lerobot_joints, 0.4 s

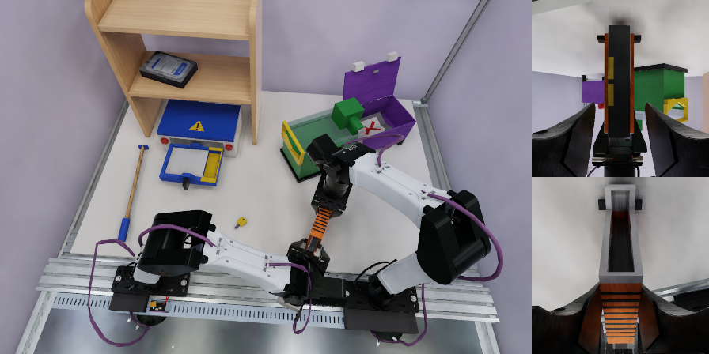R joints 35 87 61 -60 7 53, 201 -154 101, 15 -5 -99, -32 -95 0, 33. L joints -95 115 77 -41 -37 108, 97 -116 88, 60 -21 -78, 33 95 -1, 49. Camera -180 0 888, 52 2 -85, 6 -100 2
{"right_j1.pos": 34.9, "right_j2.pos": 86.5, "right_j3.pos": 61.2, "right_j4.pos": -59.9, "right_j5.pos": 6.8, "right_j6.pos": 53.3, "right_grip.pos": 38, "left_j1.pos": -94.8, "left_j2.pos": 114.7, "left_j3.pos": 77.2, "left_j4.pos": -40.9, "left_j5.pos": -37.4, "left_j6.pos": 108.4, "left_grip.pos": 56}

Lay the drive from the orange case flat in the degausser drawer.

{"right_j1.pos": 35.0, "right_j2.pos": 87.0, "right_j3.pos": 61.2, "right_j4.pos": -60.1, "right_j5.pos": 6.9, "right_j6.pos": 53.4, "right_grip.pos": 0, "left_j1.pos": -94.9, "left_j2.pos": 114.8, "left_j3.pos": 77.3, "left_j4.pos": -40.7, "left_j5.pos": -36.9, "left_j6.pos": 108.3, "left_grip.pos": 54}
